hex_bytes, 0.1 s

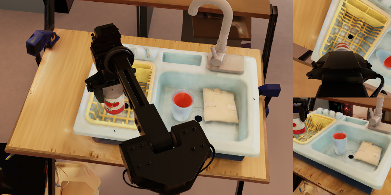R -71 605 440, -1 100 -2, 95 1 31, 44. Camera 744, 0 82 58, 100 0 0

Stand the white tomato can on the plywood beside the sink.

87377475280380D7FAFFF
